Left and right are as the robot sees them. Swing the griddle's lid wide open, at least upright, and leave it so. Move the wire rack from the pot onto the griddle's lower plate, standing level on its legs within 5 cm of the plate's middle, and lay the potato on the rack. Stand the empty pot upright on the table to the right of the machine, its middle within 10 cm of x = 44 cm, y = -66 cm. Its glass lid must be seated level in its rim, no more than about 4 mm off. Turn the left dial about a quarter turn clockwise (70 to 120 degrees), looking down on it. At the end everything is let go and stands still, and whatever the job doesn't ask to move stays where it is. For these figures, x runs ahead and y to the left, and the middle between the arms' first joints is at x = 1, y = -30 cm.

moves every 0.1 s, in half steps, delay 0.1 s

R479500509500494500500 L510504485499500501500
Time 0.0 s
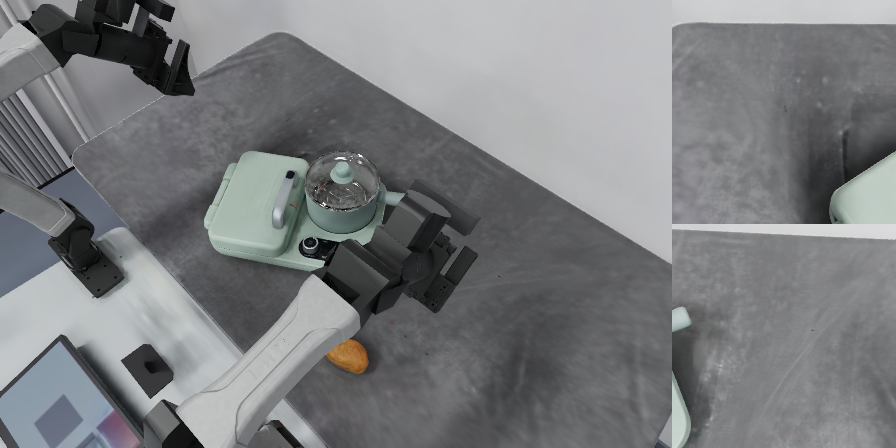C556 R534663339551567554573499432074 L421659443551565556574500433074

R459502520499488501500 L522508468496498504500
R439502528497482503490 L535514447491498505495
R430506528496480504490 L539520434489494508495
R432508524496482504500 L541520436489490508500
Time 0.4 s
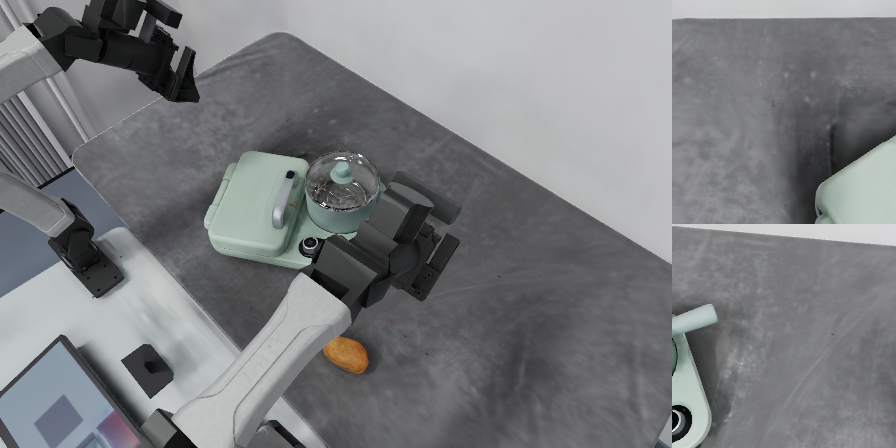C556 R527663344546566559579499439064 L426660437551567553572500431069

R432508524496482504496 L541524439487488510500
R430508523496482504494 L542528440487486510500
R433510523496482504500 L542532440486486511500
R443510519494486503500 L544530439488486511494
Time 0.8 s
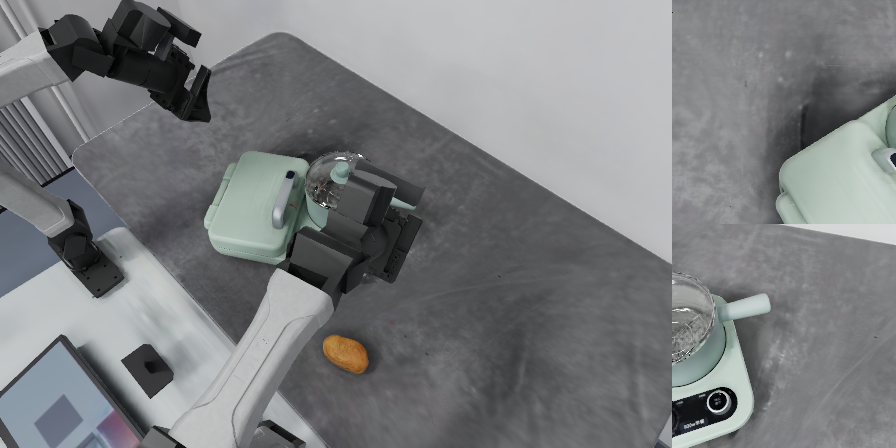C556 R515663349537567564587500450059 L433662425548572550572499431068

R452510513494490503500 L546528439488486511494
R459508512494492503500 L546528439488486511500
R477506505 L546528439487486510500
R492508500 L547528436489488508500
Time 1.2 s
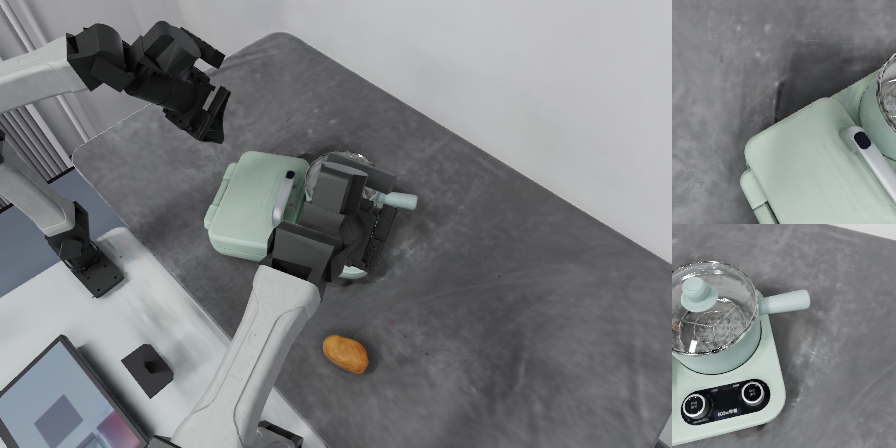C556 R507663353530568567591501458060 L441665413542578546574500433062

R500510497 L548528434489488508500
R500510497 L545528434490488510500
R500510497 L544528441490488510500
R500512497 L538526450491490508500
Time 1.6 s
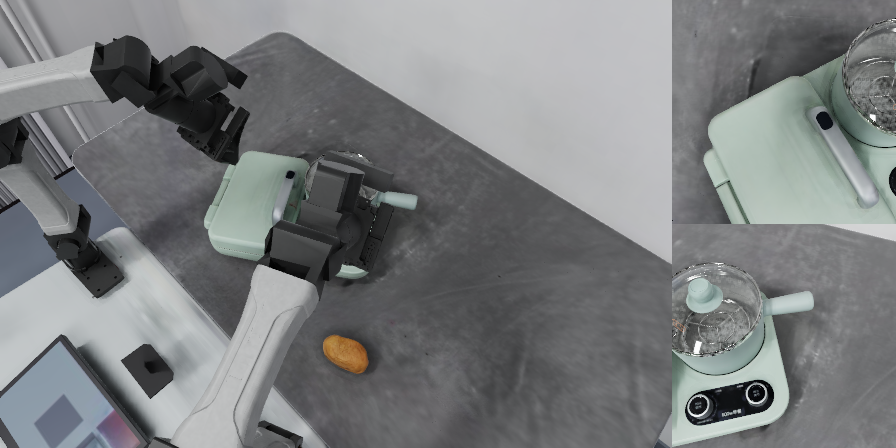C556 R506662353530568567591501458060 L448667402538582543576499435062

R499510499 L532524458493492507500
R500508500 L522522468494492506500
R500508500 L518520472496494507500
R501506501 L513520476497496508500
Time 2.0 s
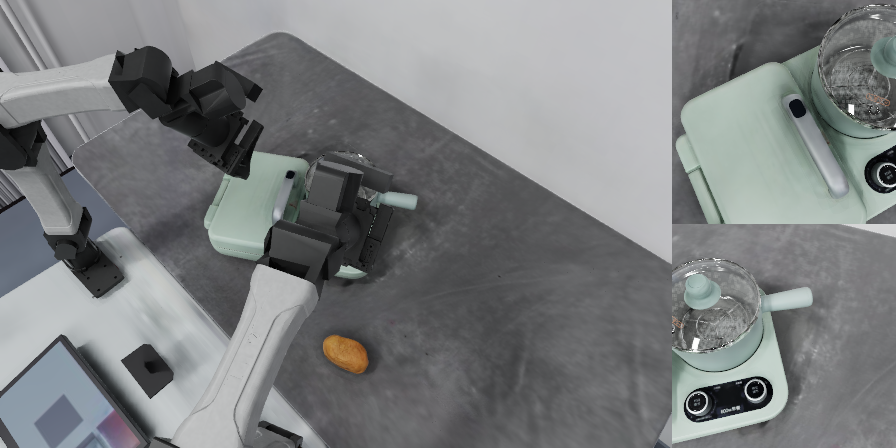C556 R506663352531569566590501457060 L453669396535584541578498437062

L515520478497496508500
L512522480497498508500
L512520480497498508500
L509520480497498508500
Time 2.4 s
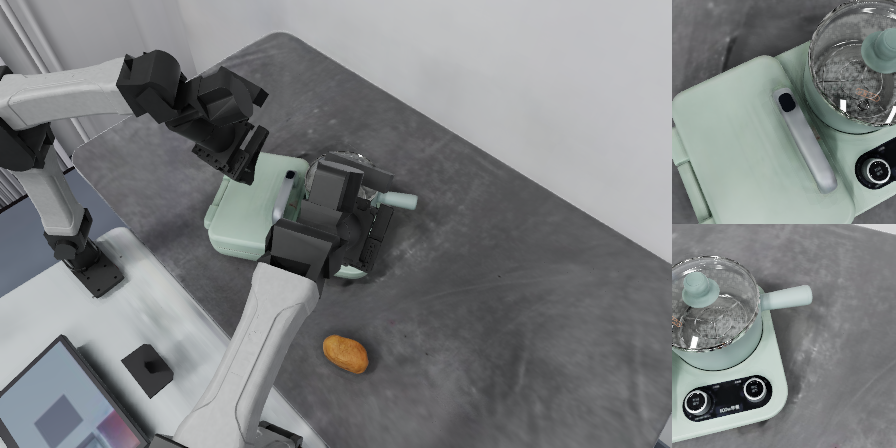C556 R506664352531569565590501457060 L455669393534585540578498438062

L510520479497498508500
L509520483498498507500
L506520489498498507500
L502520493500500508500
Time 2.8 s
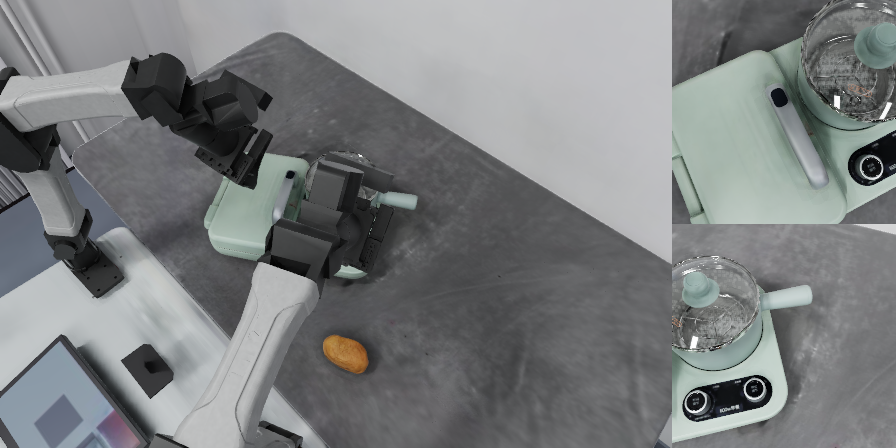C556 R506664352531570565590501457060 L456670391533586539579498439062

L500518494501500507500
L500518494501500507500
L500518494500500508500
L499518496500500508500
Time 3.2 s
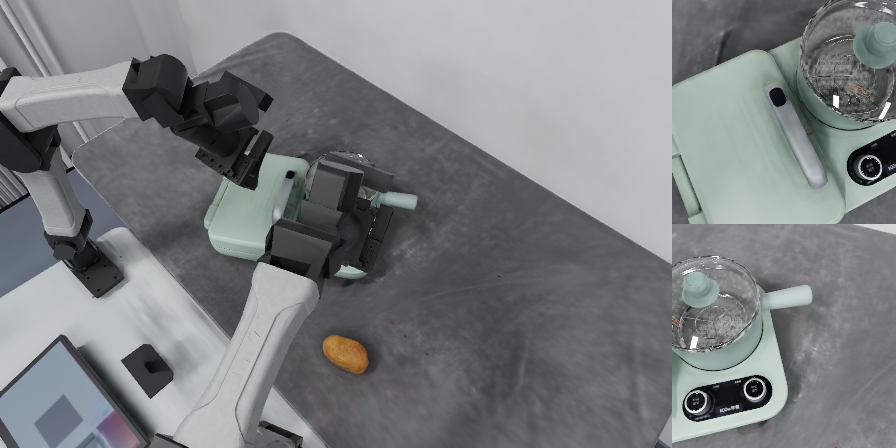C556 R506664352531570565590501457060 L456670390532586539579498439062

L501512499
hold
hold
hold
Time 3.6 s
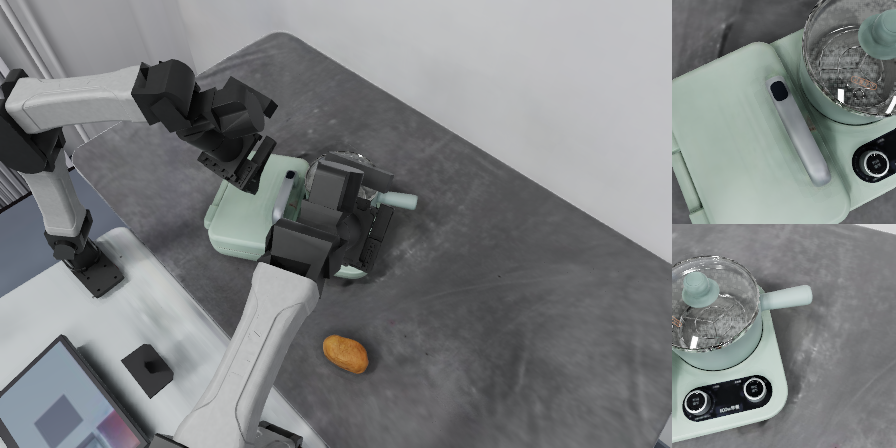C556 R506664352531570565590501457060 L457672390530587539579500439062

L510510513499492499493
L519522526497484500493
L533540543494472503490
L543550556491464503495
L536544554493466501500
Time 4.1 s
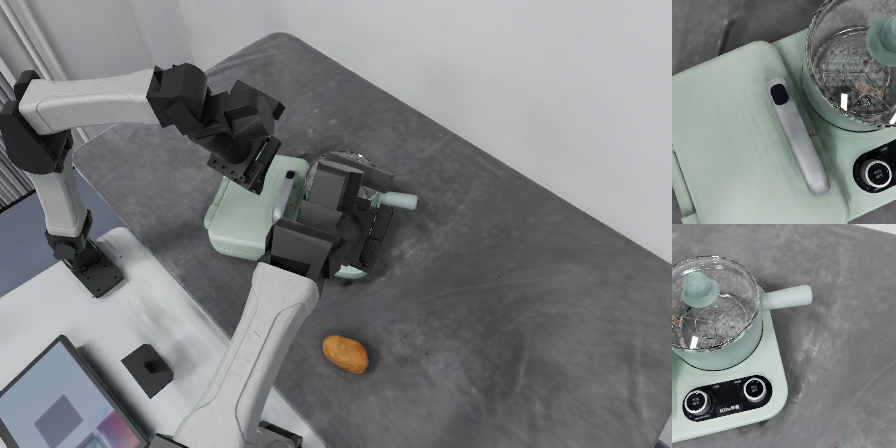C556 R506664352531570565590501457060 L460676392526588540583501444048

L536542554492464500496
L539540555492462497494
L534536550493466498500
L531546553490464501500
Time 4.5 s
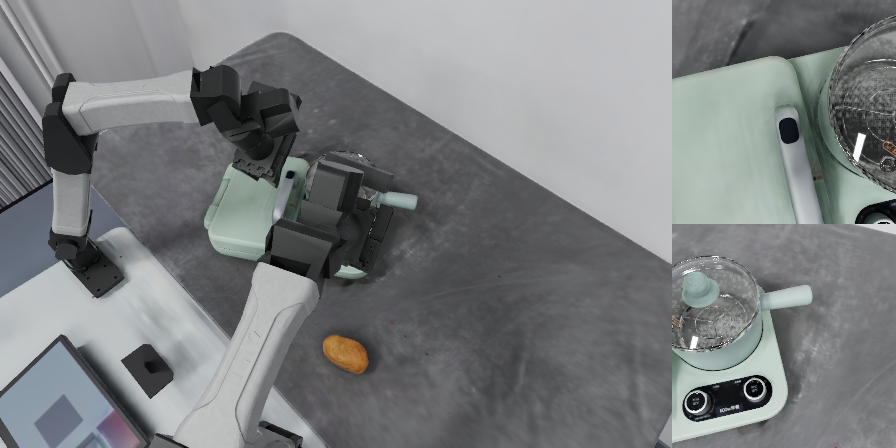C556 R506664352531570565590501457060 L466683401517590541592501460042

L536548554490462501500
L527536543492470500500
L515528530493478498500
L508518517494486497500
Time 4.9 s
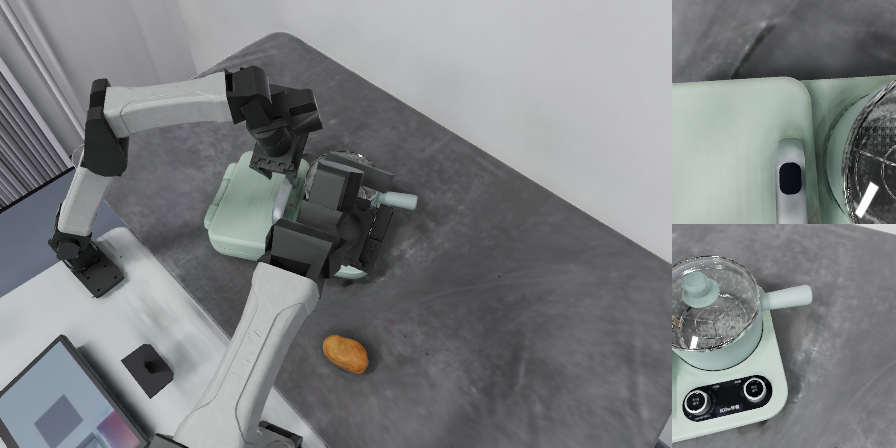C556 R506664352531570565590501457060 L471691408509591541597502475043

L508522514496492496500
L505536517496494499500
L501552518496496501500
L491564520494496506500
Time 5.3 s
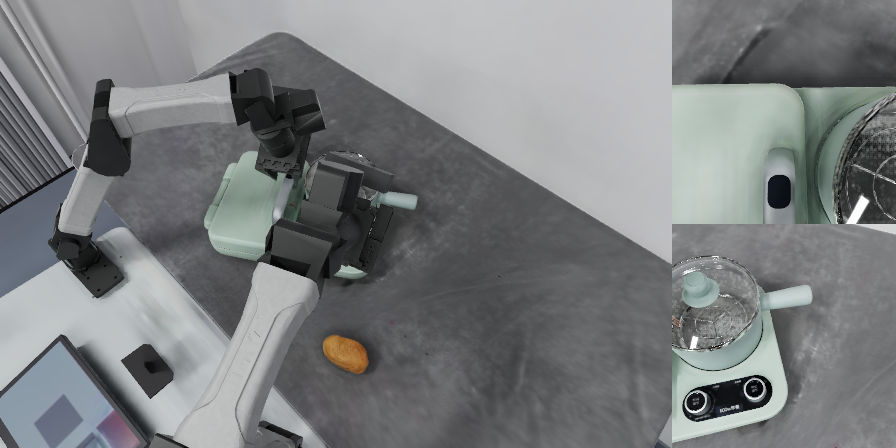C556 R506664352531570565590501457060 L474693409510590541598499478043

L491556517494498506500
L488548514494498506500
L488534511496498504500
L489526508494500506500
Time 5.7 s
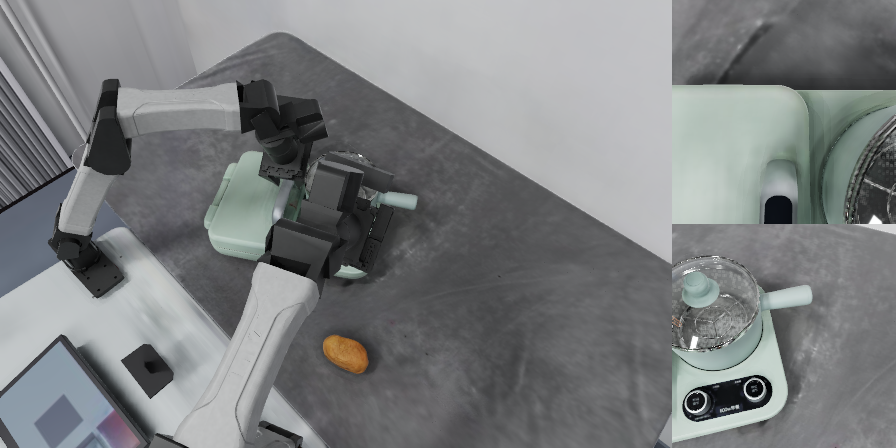C556 R506664352531570565590501457060 L474699411509591541598499480043

L491518508496500504460
L496516507494500503460
R497504523504496499500 L496516507494500503472
R495506544506494497500 L503516506494498500480
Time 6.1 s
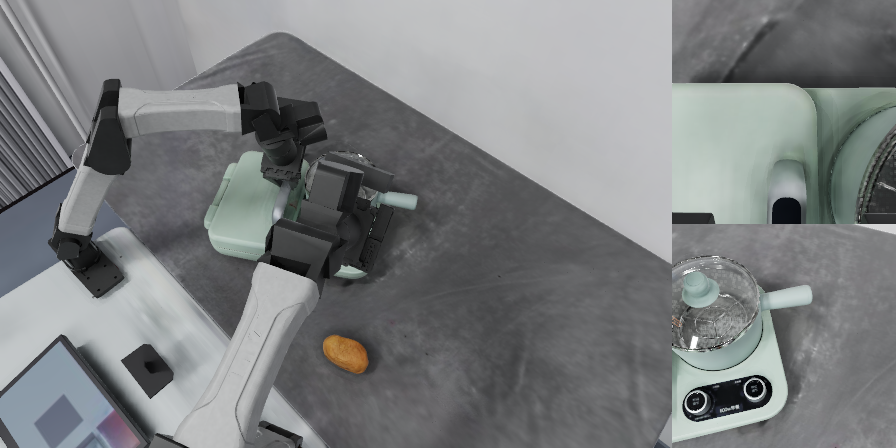C556 R506664353531569565590501457060 L473700411508591541598501480020

R492512569509490497495 L503514506494498500480
R489520578509488497495 L503516506494498500480
R488518583511488497500 L503516506
R488516554506492497500 L503514506
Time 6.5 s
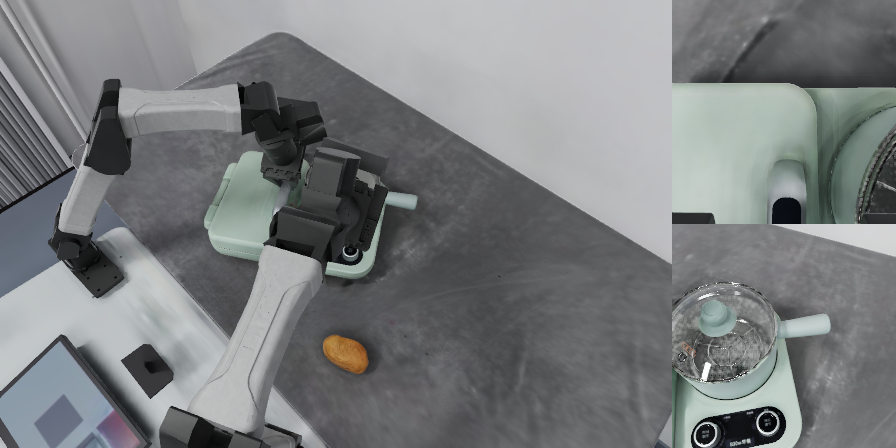C556 R506664364529564571592501461054 L473700411508591541598501480020

R488520554504492499500 L500508506494500497490
R490518565509490497500 L498502507495500491490
R489520580510488496500 L496498507493500490490
R489520555504490499500 L496498507493500490490
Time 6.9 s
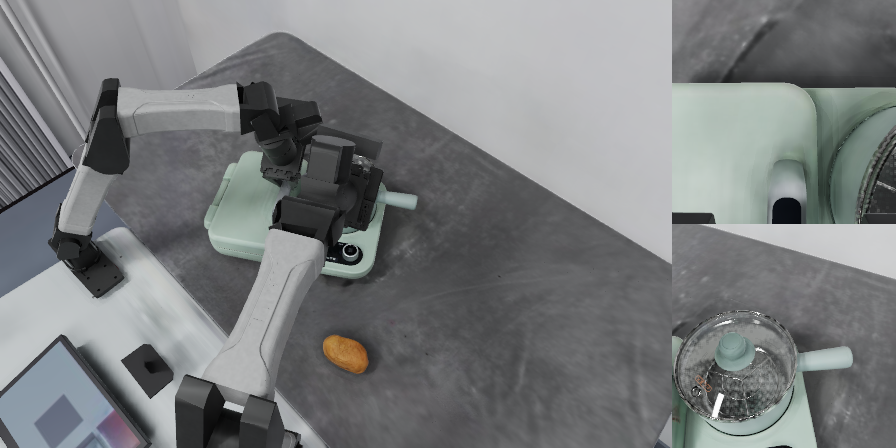C556 R505666376527559576594502465054 L473700411509591541598500480020

R488516556506490497495 L491484508493500484490
R489504569510488496495 L484472510492500477490
R484506585513484493500 L480458511491500470490
R487504562509486495500 L481458510493500476490
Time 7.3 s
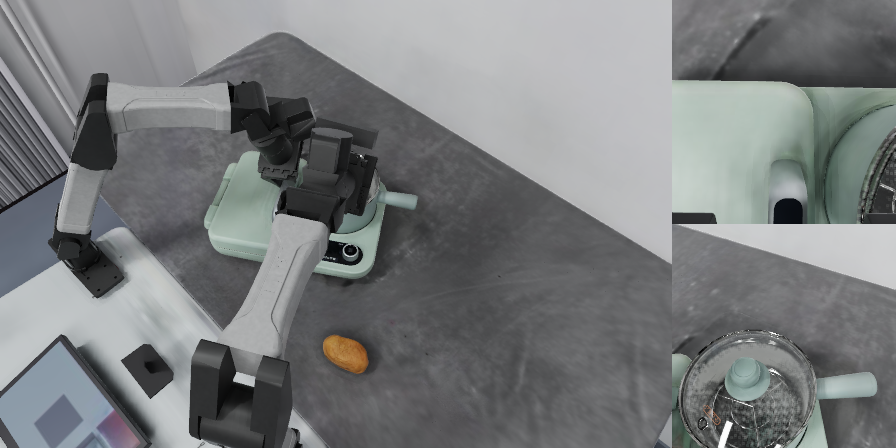C556 R504670386525556579595502469048 L473700411516591538598491480019

R487498562510486496500 L473446509495500474490
R489490575514486495500 L469438511496500470490
R487492587516486493500 L463430513496500467490
R487512582511486495500 L454424513495500463490
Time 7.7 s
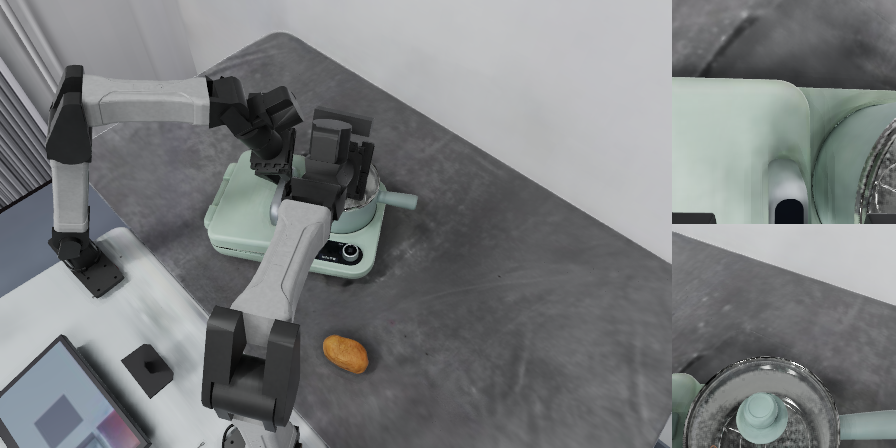C556 R503672397521551583596502474049 L472697411529590534595477480020

R493526576507490496500 L447420515494498459490
R500530564503492497500 L439420517492498455490
R500530552500494497500 L433422517494498453490
R498524538500494497500 L429428518494498453490
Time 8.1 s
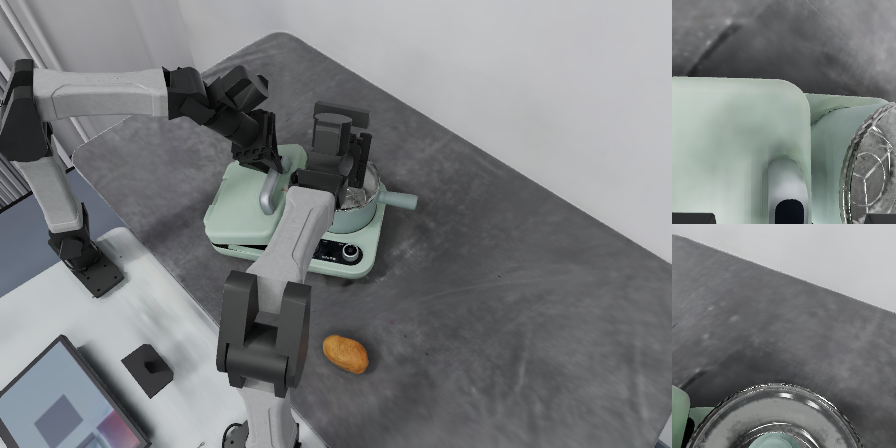C556 R503679408519550584597502477049 L467688412549582529587454482020

R497520528500494497500 L425434520495498455490
R495512521 L422442520494498456490
R495508518501496499500 L419448520495496457490
R494500514 L419456520495496457490
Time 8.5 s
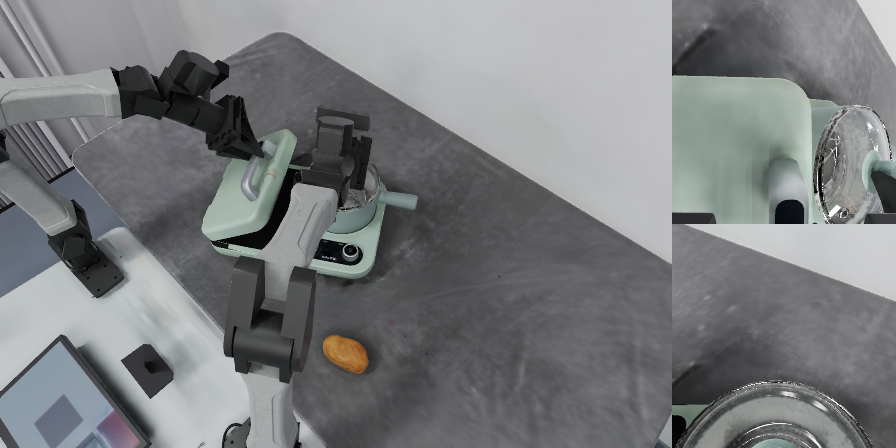C556 R504685410519553583597501477049 L459679413570568523571431486020

R493496513 L418462521495494457490
R493492513 L418470521495494457490
R494492511 L419476520497494459490
R494492511 L419484520495494460490
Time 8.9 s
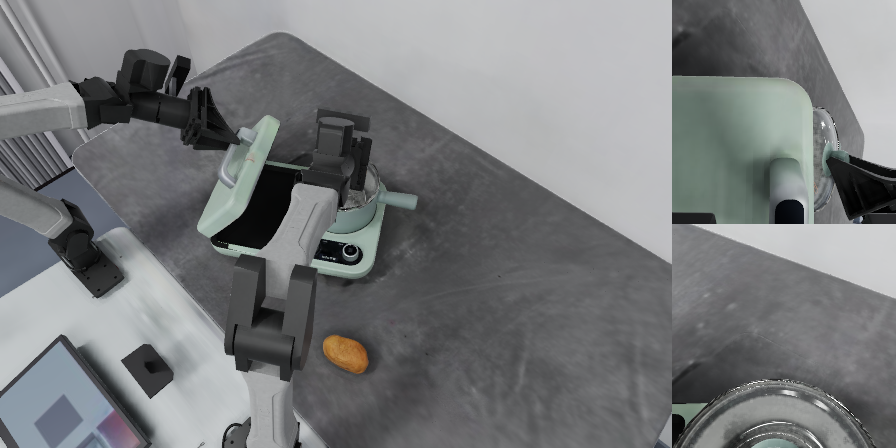C556 R504686411518553583597501477049 L449673416585548520551414490020

R494492511 L419490520494492459490
R494492511 L422496520494492459490
R497494508 L423500518492492460490
R499494504 L426506518491492462490
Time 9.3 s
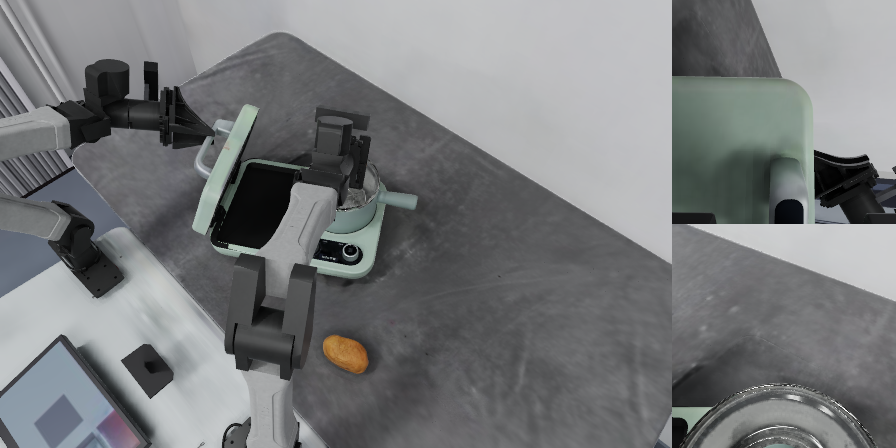C556 R503685412518552583598501478049 L437671418595525518526404495020

L432510518492492466490
L447510515493492476490
L457512513492492480490
L463512513493492481490
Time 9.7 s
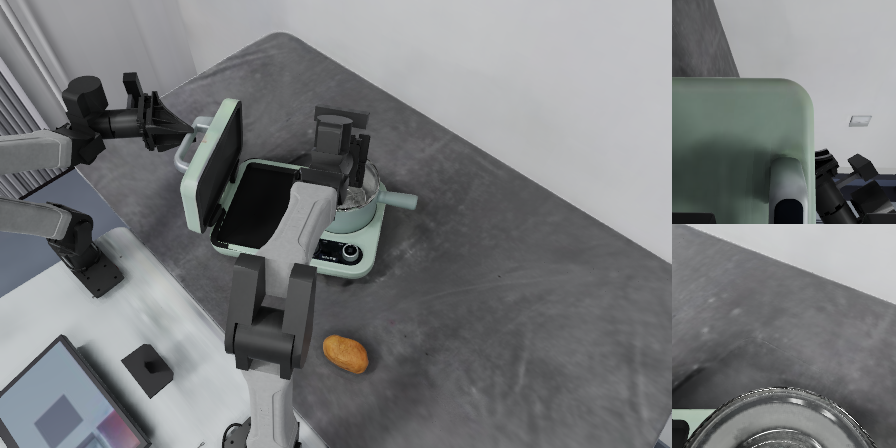C556 R503685412517552584598501479049 L428671420598506517506400498020

L466514513493492484490
L471512514493492487490
L476512512493490487490
L481510510495490491490
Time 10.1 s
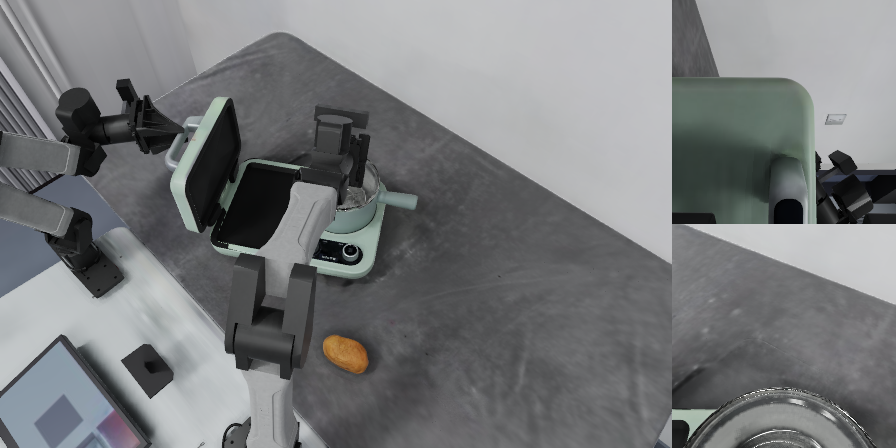C556 R503685412517552584598501479049 L424672421599496516496400500020

L483510511493490493490
L481510512495490491490
L479512512493490490490
L483510511493490493490
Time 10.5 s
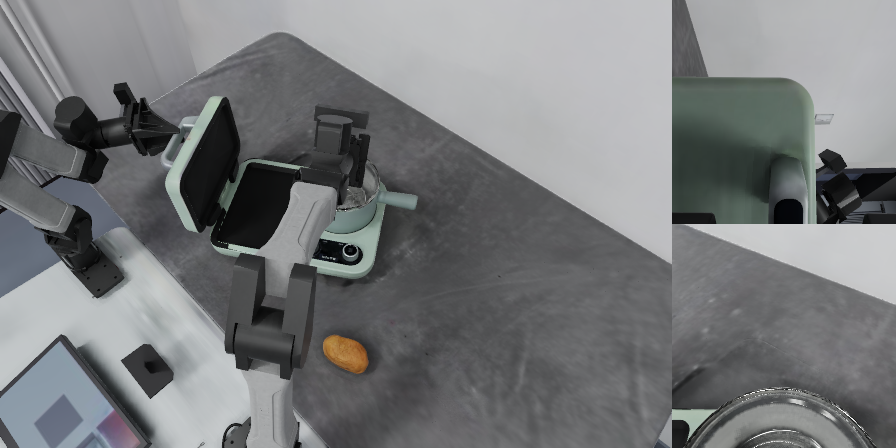C556 R503685412517552584598501479049 L421673421598491516491400501020

L488508511494490497490
L493506510496490499490
L493506510496488499531
L493506510496488499531
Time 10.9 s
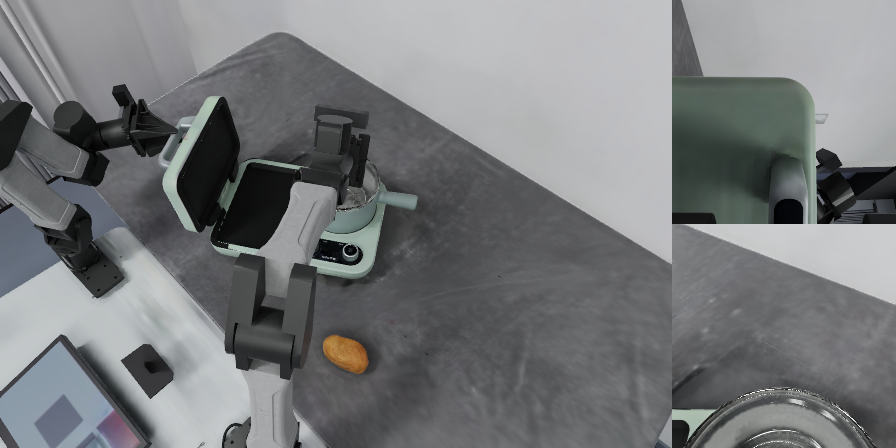C556 R503685412517552584598501479049 L420673421598489516489401502021

L494506508496488499527
L499504501499494499506
hold
hold
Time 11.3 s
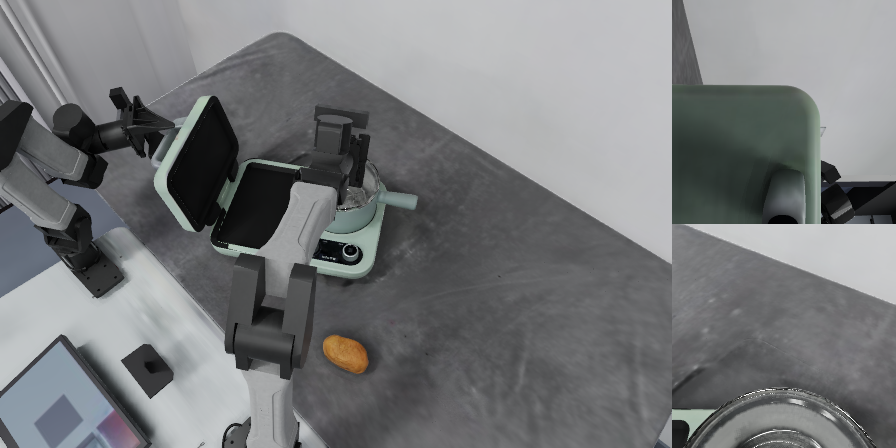C556 R503685412517552584598501479049 L420674423597489522488401504049

L499500496
L499498496
hold
hold
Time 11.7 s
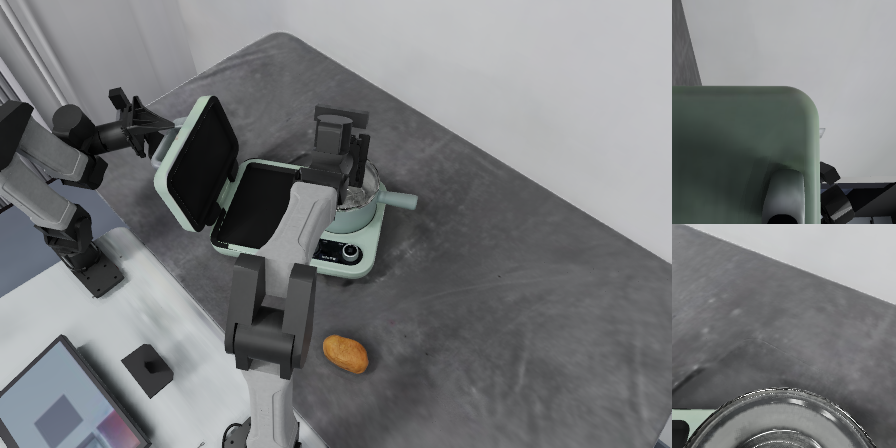C556 R503685412517552584598501479049 L420674423597489522488401504049

hold
hold
R500500500500500500460 L491500511501498501500
R500500500500500500460 L484500527499492501500
R500500500500500500465 L471498550499486501500
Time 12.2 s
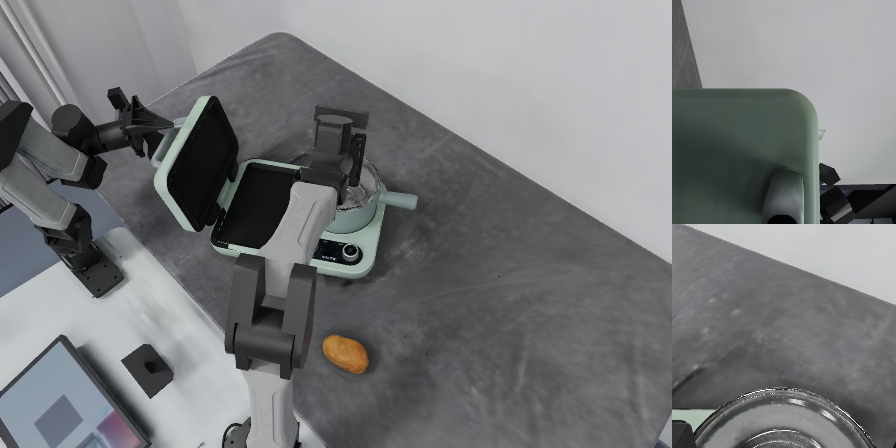C556 R503685412517552584598501479031 L419674424596489524488401503049

R503500500500500500473 L465496567499480501500
R503500500500500500473 L471492559500486500500
R503500500500500500473 L470488562501484501500
L466488569501482501500
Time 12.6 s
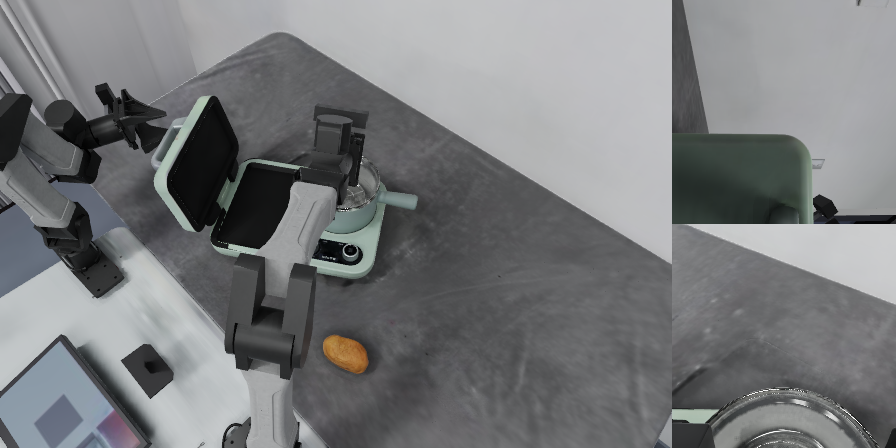C556 R503685412517552584598501480027 L413675433593490535488401504049

L475486555503486500500
R500494500 L487480538507492504500
R499488499501500499490 L497474525508494506500
R499468496506500497490 L505456514520498512500
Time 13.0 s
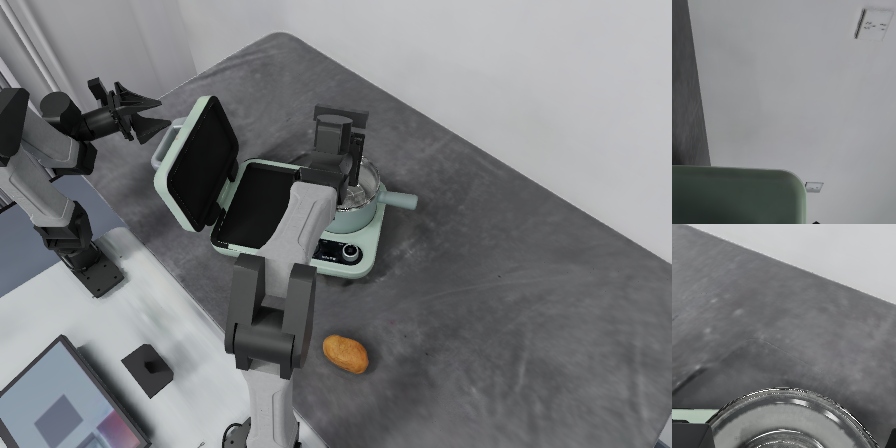C556 R503685412517552584598501480027 L409675440591492541488401507049

R499450493511500497490 L514444503529500513500
R500422486516500496490 L520438495535504516500
R498394480523500495490 L523440492535504516500
R499370470527502493490 L529438489536506518494
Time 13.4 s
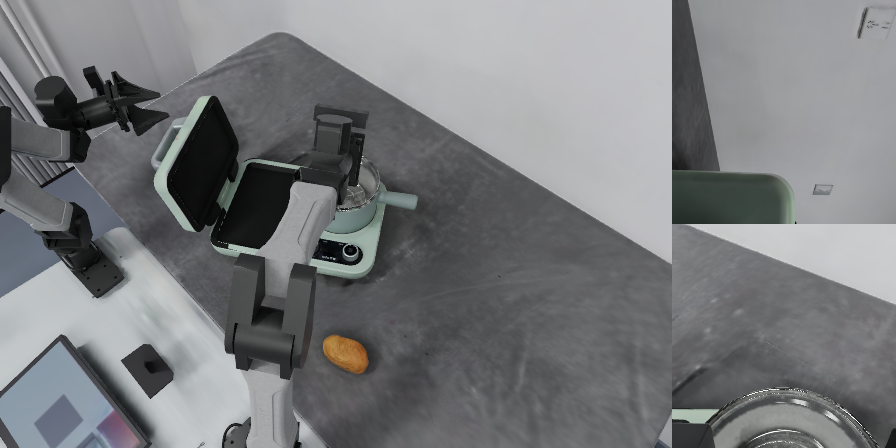C556 R503684412517551584598501480027 L410669440591497541495400504049

R501358463530502494490 L530438488538506519494
R512386441520508495490 L529440489538506519500
R524426421510512499490 L529442489539506518500
R534460412500514500490 L526448492536504515500
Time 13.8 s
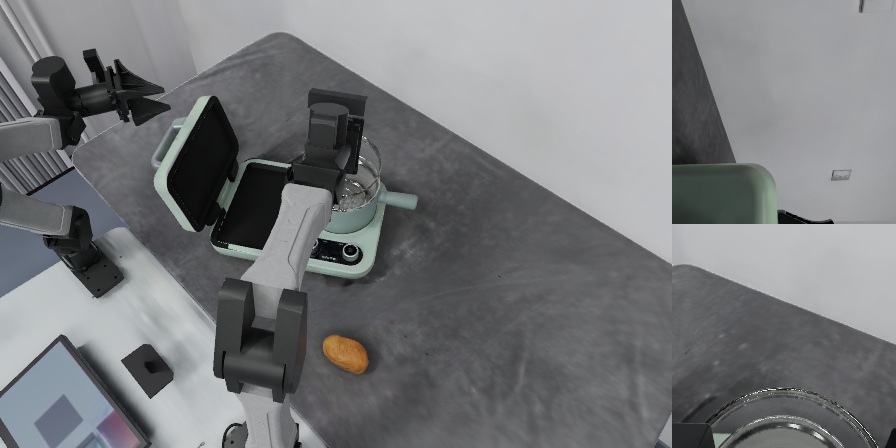C556 R502668408518542589598501480027 L414663437593502536504400495043

R544484405496518501490 L528452492534504515500
R546494403494518503490 L530452491532504516500
R543492400494520503490 L533450488534504515500
R531486423499516501490 L524456493532502511500
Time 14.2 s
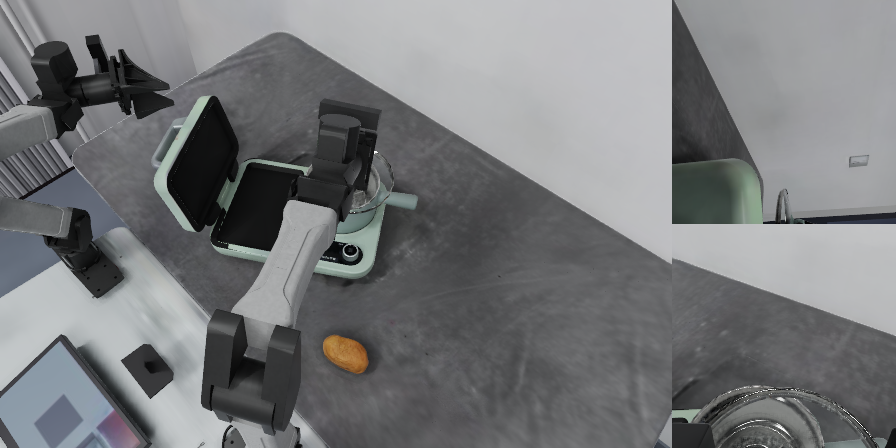C556 R508666395524546586596501473027 L418659435594507533511402487043

R530484424500516500490 L530460491531502512492
R531488417499516501490 L540464487529504516492
R539496402494518503490 L548460481534506518500
R531492423497516503490 L534460489532502513500
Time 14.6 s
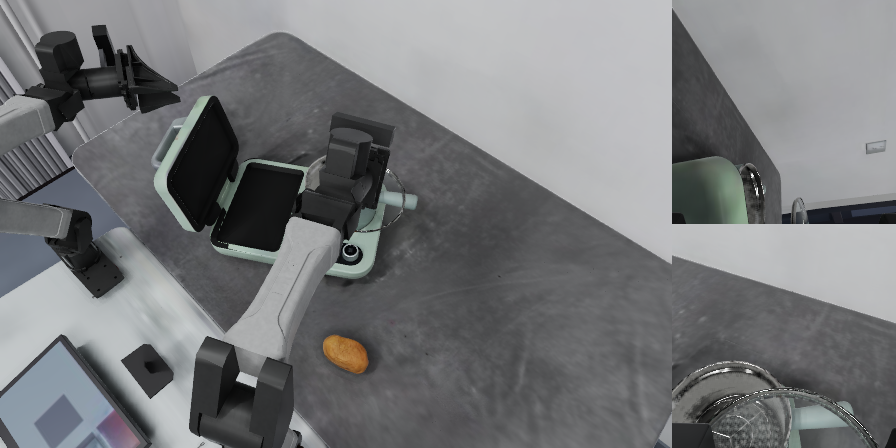C556 R513666385529549582594501466027 L423656433595511530518404478034

R525490428499514501490 L546468487536502518500
R524494427497512503490 L561476480539504523500
R520500434497512503490 L556478483536506521500
R511498456500508500490 L558484491539502521493
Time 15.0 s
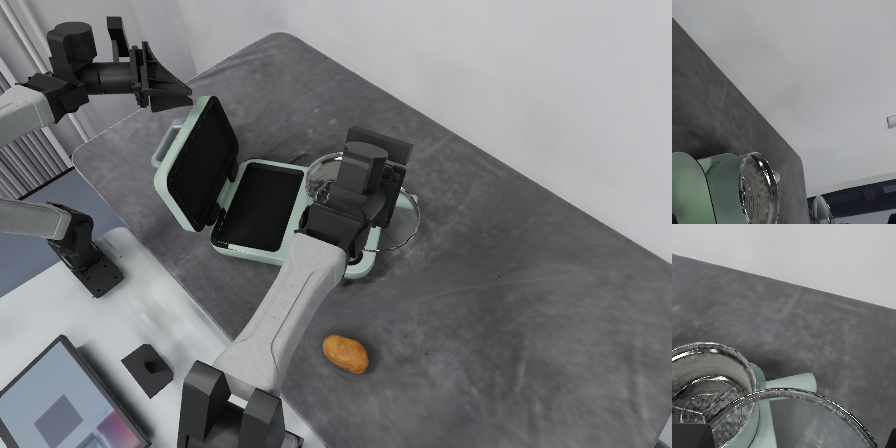C556 R519665375535552578591501459027 L431654427595517525526410465036

R499498476 L564498491536502526493
R496502479 L555498491531502523500
R496502479 L557496493536502523500
R496502479 L564498491538502525500
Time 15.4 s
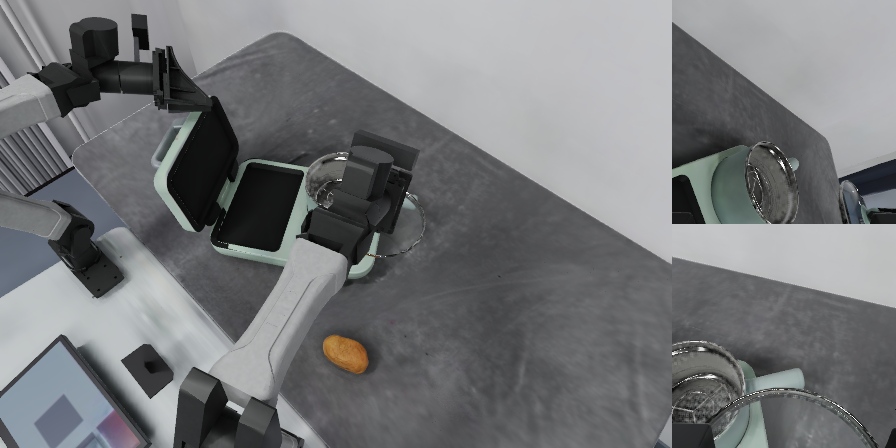C556 R520664373536552577590501457027 L441655423594526523534419452029

R496502479 L554496493531502520500
R499498484 L552504494532500522493
R500496492 L558510491535502525493
R501498496 L555506488531504520500
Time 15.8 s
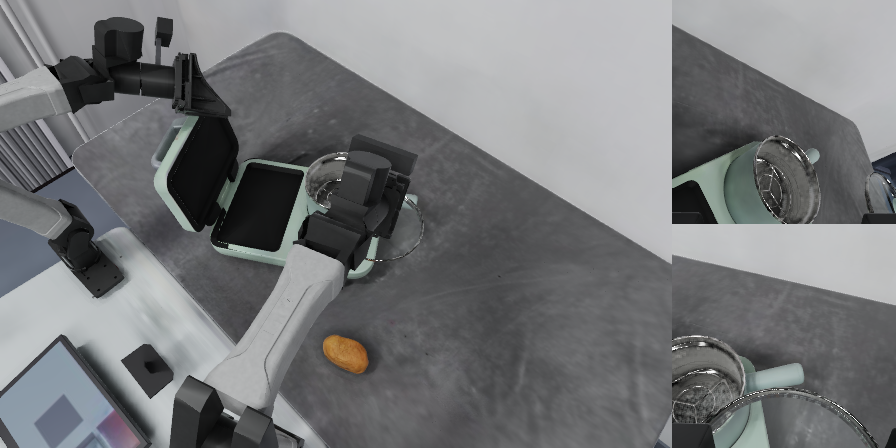C556 R519664371536552578590501457027 L450658419591535522541431440022

L557514490532502522500
R501504499 L558520488533502523500
L554516487531504520500
L554522487532504522495
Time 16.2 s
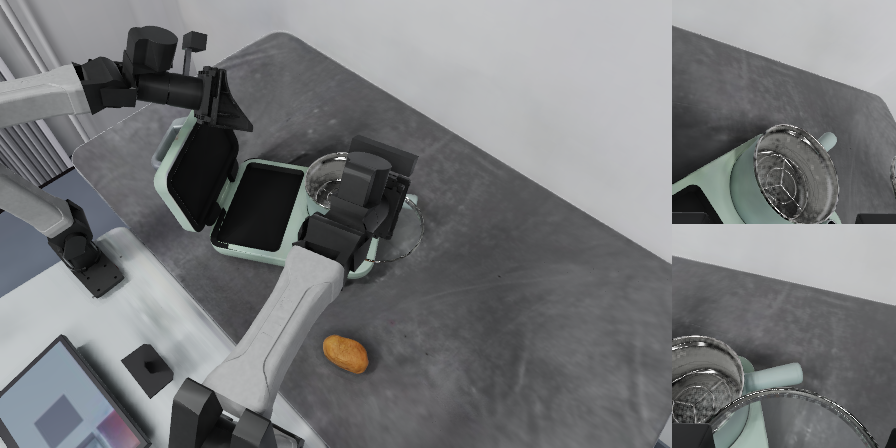C556 R519665370536552577590501457027 L460663415587543522545445429022

L558524486535504522495
L555520486532504519500
L557526484532506522500
L560526484533506523500
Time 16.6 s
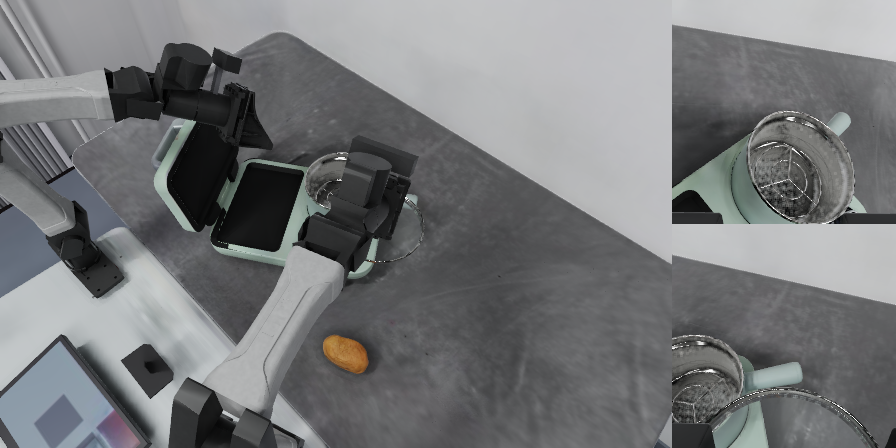C556 R519665370536552577590501457027 L468670411583551523546461420017

L555520486531506520500
L553522483531506520500
L548518487528504518500
L548514487527504516500
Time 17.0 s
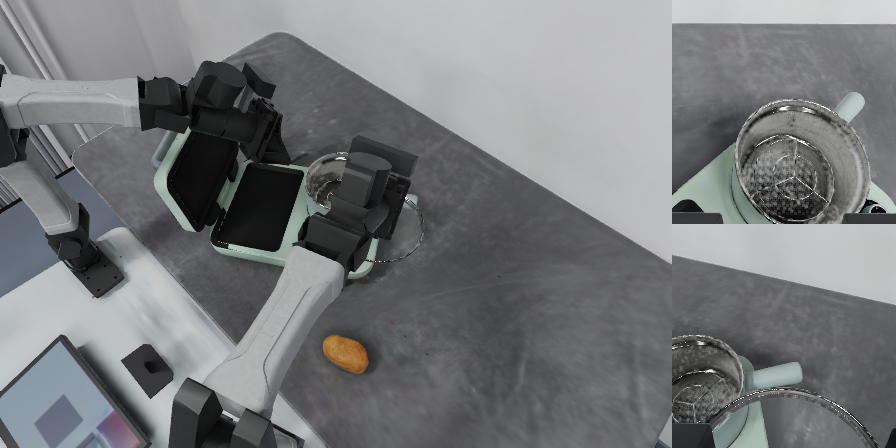C556 R519665370536552577590501457027 L477676407578558526546477414017

L540512487522504515500
L527502493517504509500
L524498493515502507500
L523496492514502506500
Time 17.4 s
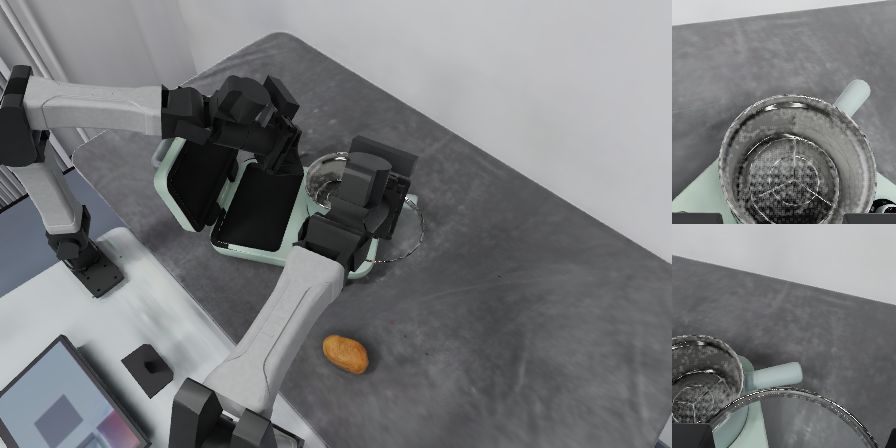C556 R519665370536552577590501457027 L482680405574561529545488411017

L527498488514504506500
L523502486511504506500
L521502488511504506500
L521500488511504506500
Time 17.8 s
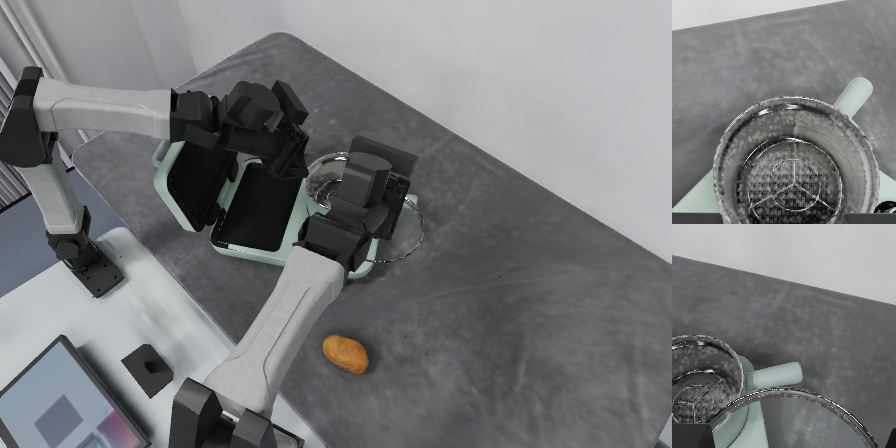C556 R519665370536552577590501457027 L484682405572562531544494411017

L523500486511504506500
L519496488508504503500
L514494492506502503500
L511492492
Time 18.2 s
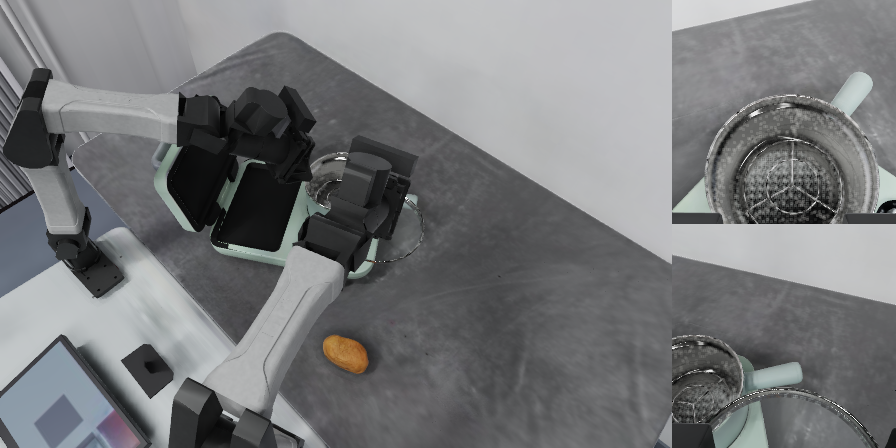C556 R519665370536552577590501457027 L486683404571563532543498410017

L511490492
L511492492
L511492492
L509494492
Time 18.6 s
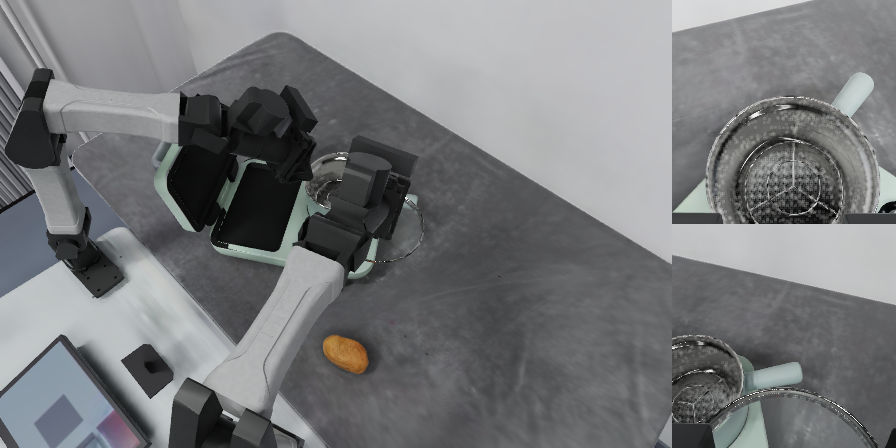C556 R519665370536552577590501457027 L487683404570563533543499410017

L504496496
hold
hold
hold
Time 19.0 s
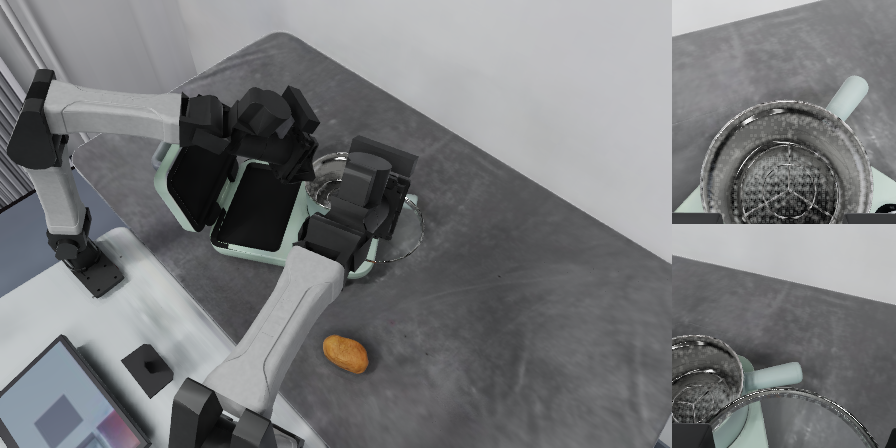C556 R519665370536552577590501457027 L487682403571563533543500410017

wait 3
L513508504
L525516509
L546530519
L560540528
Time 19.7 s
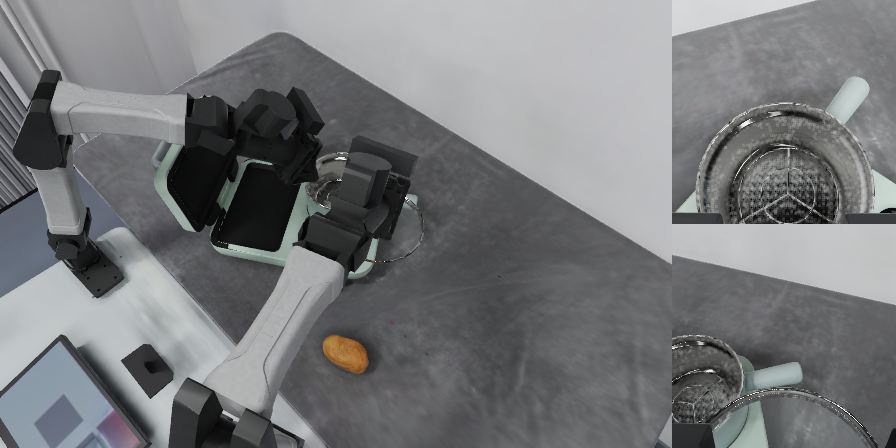C556 R519665370536552577590501457027 L490684404570563533543500409017

L548530524
L548530526497502497500
L556526535497500494500
L549516533497500494500
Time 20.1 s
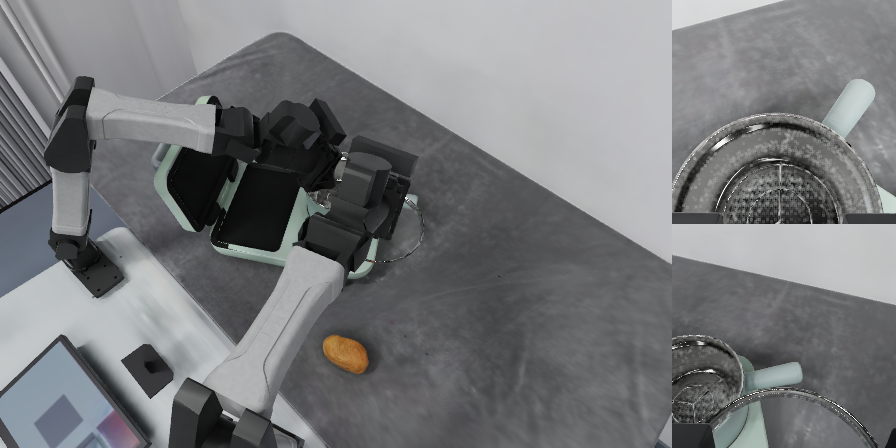C556 R519665370536552577590501457027 L499690405570564533542501409017

L546530533
L553534532
L543526528
L532534525
